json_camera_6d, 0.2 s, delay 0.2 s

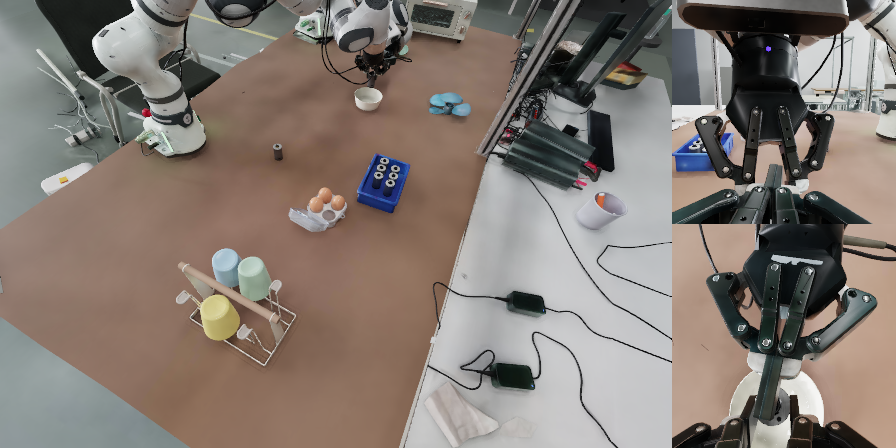R 145 -594 1206, 9 11 99, 96 26 -12, 30. L 149 -622 1183, -47 72 -50, -88 -42 23, 0. Camera 769, 6 -58 -82
{"right": {"position": [0.145, -0.594, 1.206], "rotation": [0.272, -0.959, 0.084, 0.958, 0.262, -0.120], "gripper": 0.030}, "left": {"position": [0.149, -0.622, 1.183], "rotation": [0.041, -0.550, -0.834, -0.880, -0.416, 0.231], "gripper": 0.000}}

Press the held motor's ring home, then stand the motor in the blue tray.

{"right": {"position": [0.144, -0.595, 1.206], "rotation": [0.273, -0.958, 0.084, 0.958, 0.262, -0.118], "gripper": 0.000}, "left": {"position": [0.148, -0.619, 1.190], "rotation": [0.042, -0.552, -0.833, -0.879, -0.416, 0.231], "gripper": 0.000}}
